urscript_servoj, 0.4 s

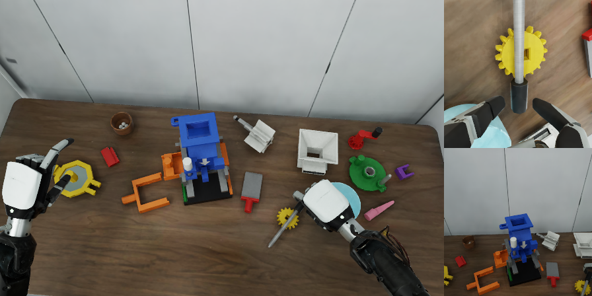R joints -20 -62 42 -7 -46 -7 -8, 411 -254 47, 32 10 -94, 56 78 27, 31, tips -4 131 181, -6 179 177, -16 123 108, -30 128 112, -51 130 118. L joints 3 38 15 -27 35 -5 -1, 405 319 247, 66 -47 -59, 54 -26 80, 91, tips 55 104 170, 52 218 160, 39 129 100, 54 131 101, 76 130 103. Camera 102 -56 1005, 44 4 -90, 8 -100 0
servoj([-0.3414, -1.0869, 0.7296, -0.1267, -0.8046, -0.1142, -0.1333]) # right
rq_move(174) # right
set_thumb([-0.004, 0.131, 0.181]) # right
set_index([-0.006, 0.179, 0.177]) # right
set_middle([-0.016, 0.123, 0.108]) # right
set_ring([-0.030, 0.128, 0.112]) # right
set_little([-0.051, 0.130, 0.118]) # right
servoj([0.0597, 0.6606, 0.2656, -0.4672, 0.6108, -0.0941, -0.0103]) # left
rq_move(19) # left
set_thumb([0.055, 0.104, 0.170]) # left
set_index([0.052, 0.218, 0.160]) # left
set_middle([0.039, 0.129, 0.100]) # left
set_ring([0.054, 0.131, 0.101]) # left
set_little([0.076, 0.130, 0.103]) # left

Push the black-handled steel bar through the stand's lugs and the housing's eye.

servoj([-0.3527, -1.0449, 0.7514, -0.0669, -0.8440, -0.1289, -0.1605]) # right
rq_move(168) # right
set_thumb([-0.004, 0.132, 0.181]) # right
rq_move(6) # left
set_thumb([0.055, 0.105, 0.170]) # left
set_index([0.052, 0.217, 0.160]) # left
